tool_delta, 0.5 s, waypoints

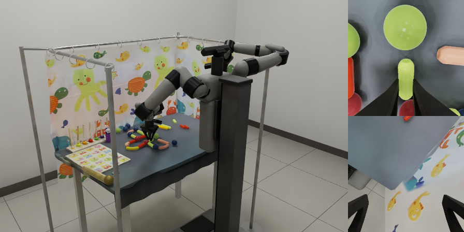R 276 461 1879, -19 96 22, 18 -18 97, 89. L -152 800 1767, 1 100 0, 84 -1 -55, 16. Camera 821, 0 34 94, 100 0 0

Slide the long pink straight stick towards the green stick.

L499500502500500500520
